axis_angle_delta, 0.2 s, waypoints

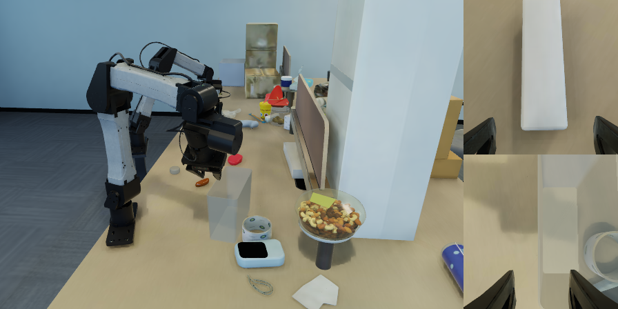R 249 -386 185, 21 45 -87, 90 -43 -1, 42. L 358 398 96, 18 -59 -79, -95 -30 0, 73. Camera 160 -1172 577, 17 90 -39, 98 -18 0

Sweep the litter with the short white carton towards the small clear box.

right position: 0.0 0.3 -1.1; rotation: 0.19 0.59 -0.78 0.3; gripper: 4.2
left position: 0.1 -0.5 -1.1; rotation: 0.51 0.86 0.11 0.2; gripper: 7.2
